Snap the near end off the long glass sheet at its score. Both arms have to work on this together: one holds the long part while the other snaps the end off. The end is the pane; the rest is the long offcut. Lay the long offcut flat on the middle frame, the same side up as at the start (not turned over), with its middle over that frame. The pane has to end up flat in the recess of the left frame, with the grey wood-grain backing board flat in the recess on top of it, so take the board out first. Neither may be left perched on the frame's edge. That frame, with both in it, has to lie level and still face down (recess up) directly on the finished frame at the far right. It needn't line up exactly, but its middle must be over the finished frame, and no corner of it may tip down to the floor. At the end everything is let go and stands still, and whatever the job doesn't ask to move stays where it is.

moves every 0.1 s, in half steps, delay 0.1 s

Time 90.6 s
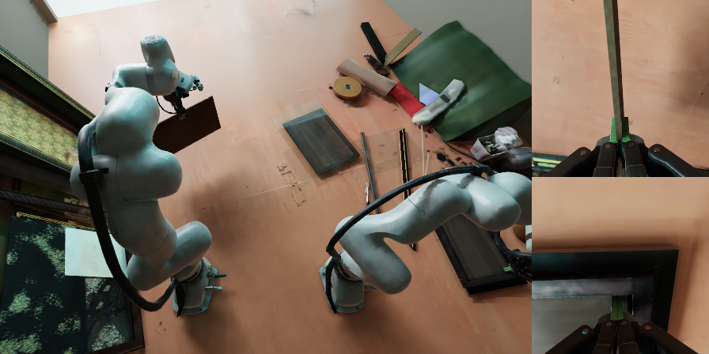C562 R756787301501600500519500402000e651672329 L416719437500600500557500418006e428632319

hold
hold
hold
hold
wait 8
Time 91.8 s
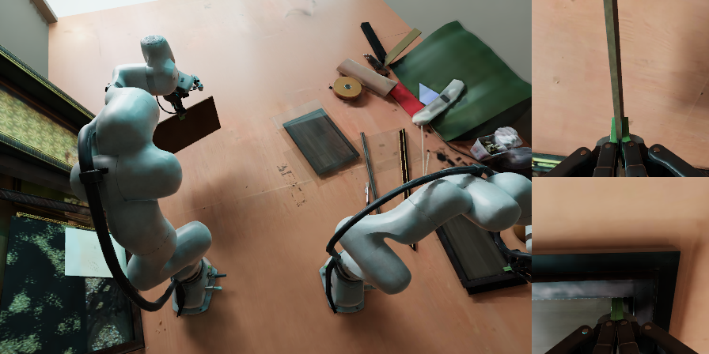C562 R756787301500600501519501402000e651672328 L416719437500600500557500418006e428632319

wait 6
R504500494
R511500491
R511500491
R513502489
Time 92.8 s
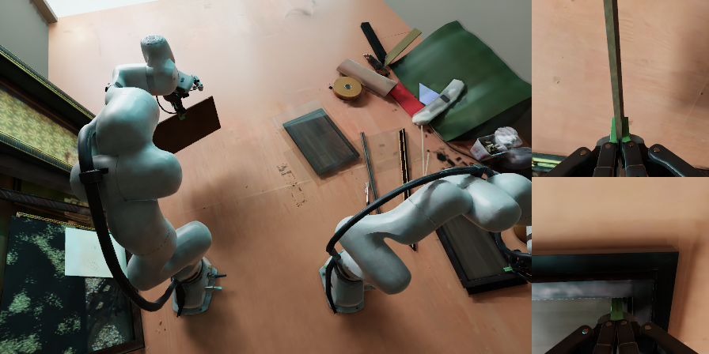C562 R757787300500600501519501402000e651673328 L416719437500600500557500418006e428632319

R515502489
R513504491
R515504489
R519504488
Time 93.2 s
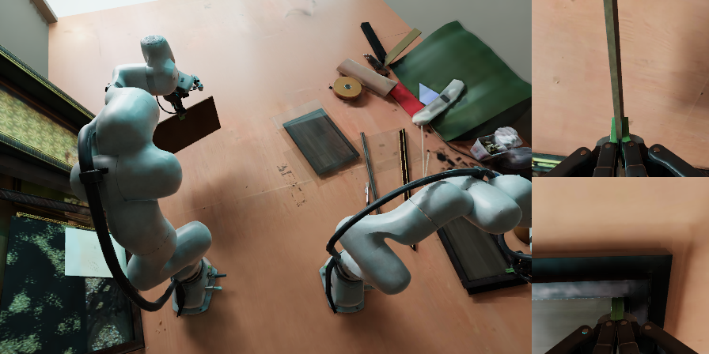C562 R758787299499600502519502402000e652674327 L416719437500600500557500418006e428632319

R519504488
R521506486
R523506484
R519508486
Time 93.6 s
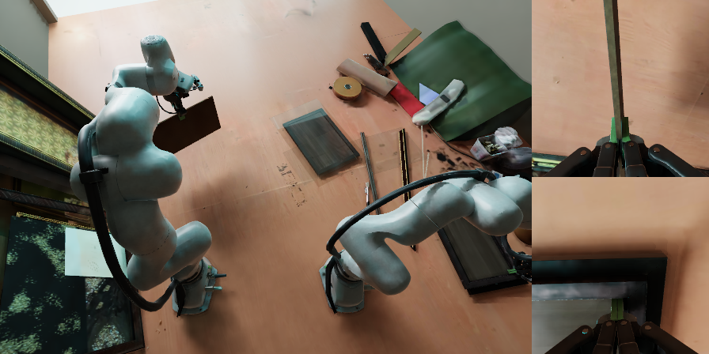C562 R759786298499600502519502402000e653674326 L416719437500600500557500418006e428632319

R519508486
R521508484
R521508486
R523510484
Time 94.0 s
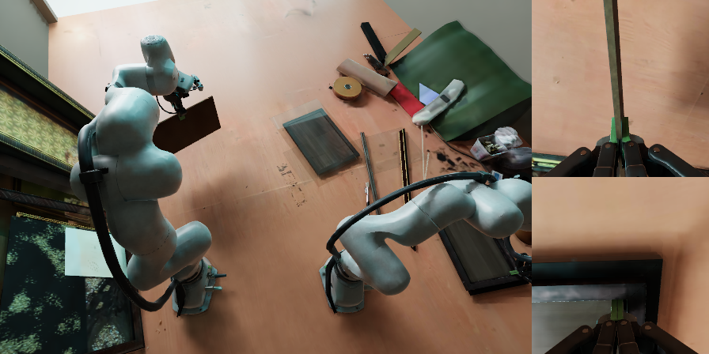C562 R761786297499600502519502402000e654676325 L416719437500600500557500418006e428632319

R524508480
R522510480
R520510482
R515510485
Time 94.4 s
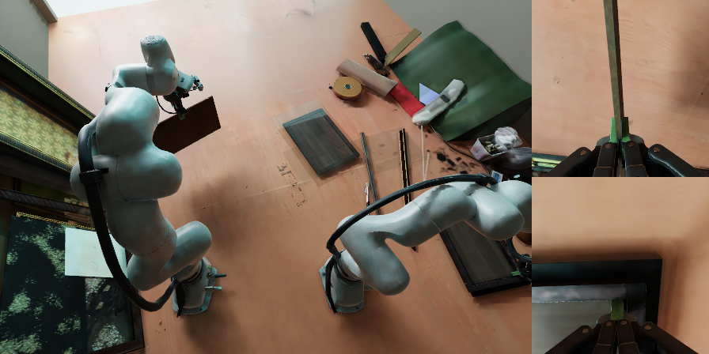C562 R762786296499600503519503402000e655677324 L416719437500600500557500418006e428632319

R513510487
R511510489
R511510489
R509510489
R509508489
R509508489
R509508489
R509508489
R509508489
R501506492
R492502497
R484494503
R473486506
R463470505496502498536
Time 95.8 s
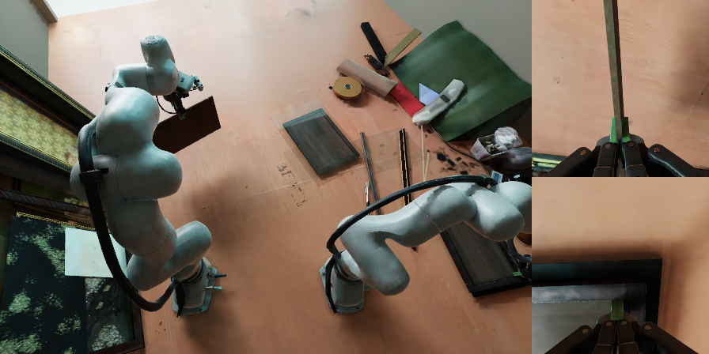C562 R763786296499600502519503402000e655677324 L416719437500600500557500418006e428632319

R451454506496502498536
R438454493496500498532
R428460478496500498522
R418472467498500498512
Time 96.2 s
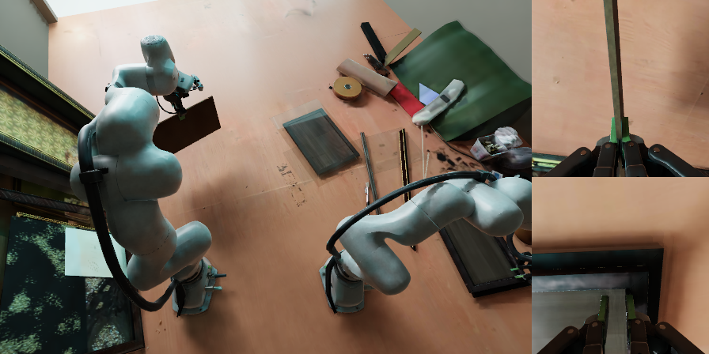C562 R760783296499600501519501402028e653674325 L416719437500600500557500418006e428632319

R413480465
R410484466
R416484473
R427484484
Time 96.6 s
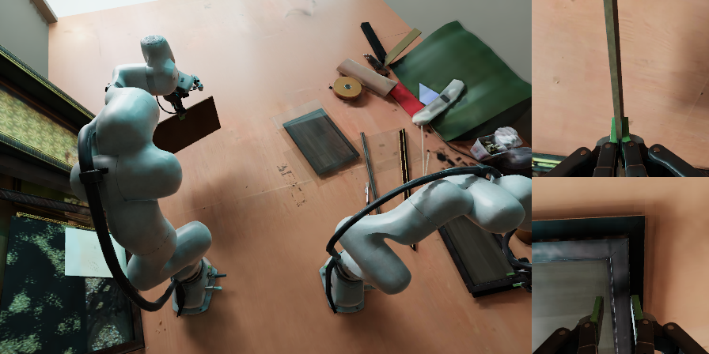C562 R752782289500600501519501402035e649668326 L416719437500600500557500418006e428632319

R435486491498498498500
R442490493
R446492493
R450492496
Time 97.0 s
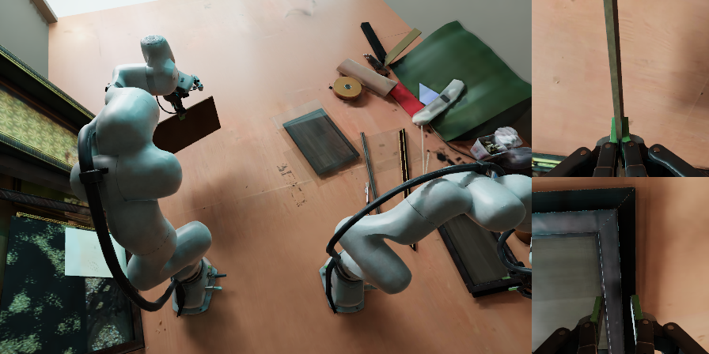C562 R746782286500600501519501402035e647664326 L416719437500600500557500418006e428632319

R456490498
R464494503
R467500505
R471504506
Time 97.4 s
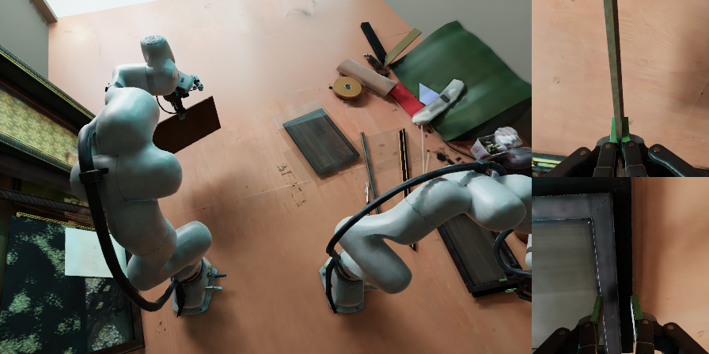C562 R743782284500600500519500402035e646663326 L416719437500600500557500418006e428632319

R473504508
R477502510
R481500510
R481498510
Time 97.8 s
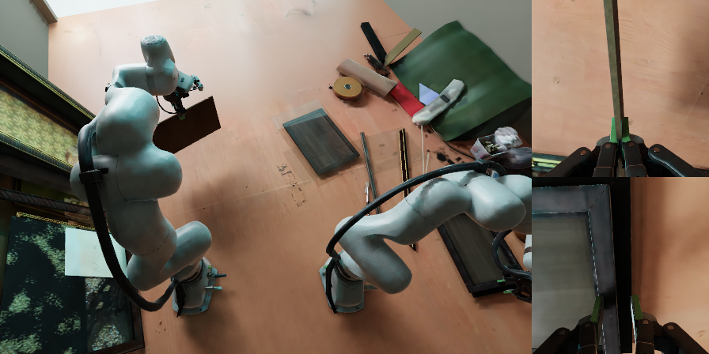C562 R742784283499600500519500402035e646663326 L416719437500600500557500418006e428632319

R483496511
R483496511
R483496511
R483496511
R483496511
R483496511
R485494511
